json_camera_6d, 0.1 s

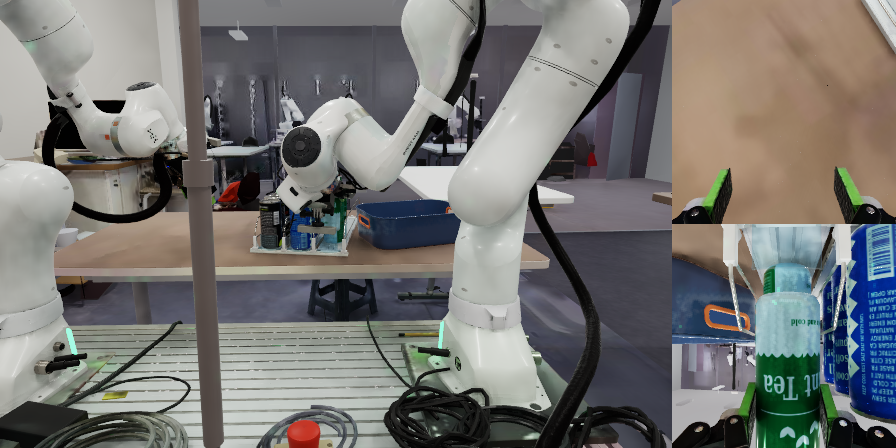R -13 -67 1036, 13 18 97, -99 -5 14, 53. L -377 -64 1190, 18 72 67, 84 24 -48, 84. Camera 320, -1 -97 -24
{"right": {"position": [-0.013, -0.067, 1.036], "rotation": [-0.075, 0.982, -0.176, -0.989, -0.050, 0.142], "gripper": 0.053}, "left": {"position": [-0.377, -0.064, 1.190], "rotation": [0.508, -0.649, 0.566, 0.842, 0.237, -0.484], "gripper": 0.084}}

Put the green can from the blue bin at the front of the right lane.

{"right": {"position": [-0.012, -0.057, 1.039], "rotation": [-0.075, 0.981, -0.177, -0.988, -0.050, 0.143], "gripper": 0.013}, "left": {"position": [-0.377, -0.064, 1.190], "rotation": [0.508, -0.649, 0.566, 0.842, 0.237, -0.484], "gripper": 0.084}}
